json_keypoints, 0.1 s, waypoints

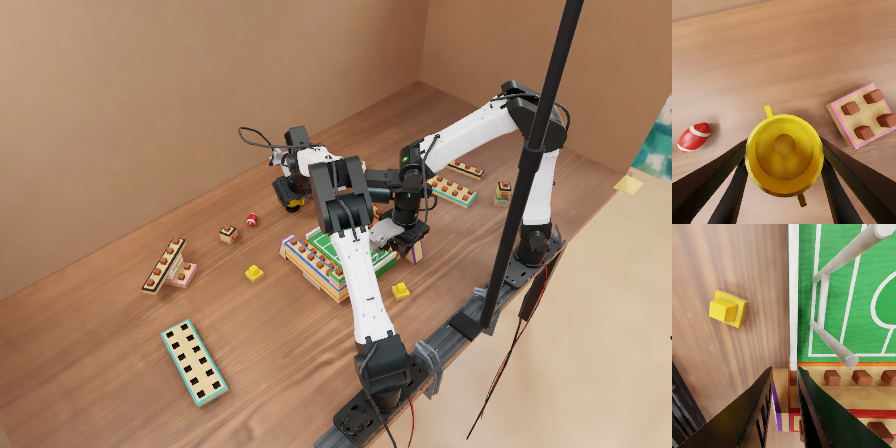R 218 -40 56, -3 6 -100, 100 -4 -4, 26. L 551 21 49, 52 -9 -85, -18 -98 -1, 64. Camera -251 601 912, 52 -48 -70, -68 -73 0
{"right": {"points": [221.9, -47.3, 175.8, 195.0, -38.7, 57.0, 240.5, -40.6, 55.3]}, "left": {"points": [488.5, 31.1, 151.0, 543.0, -20.8, 48.5, 558.2, 61.9, 49.3]}}

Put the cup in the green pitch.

{"right": {"points": [229.6, -72.9, 233.1, 206.2, -63.1, 113.6, 251.9, -63.9, 113.3]}, "left": {"points": [436.0, 20.5, 232.3, 496.5, -31.4, 134.2, 510.8, 46.6, 133.7]}}
